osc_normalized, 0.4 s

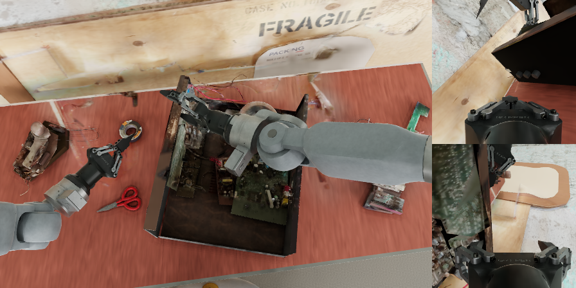R 548 93 196, 49 82 -30, 6 31 95, 101. L 508 200 98, 79 -56 -24, -57 -54 -62, 0. Camera 157 -4 914, 37 -2 -93, -1 -100 1

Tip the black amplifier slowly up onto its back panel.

[0.007, 0.029, 0.057, -0.001, 0.003, -0.001, -1.00, 0.001, 0.002, 0.001, 0.000, 0.000, 0.000, 1.00]
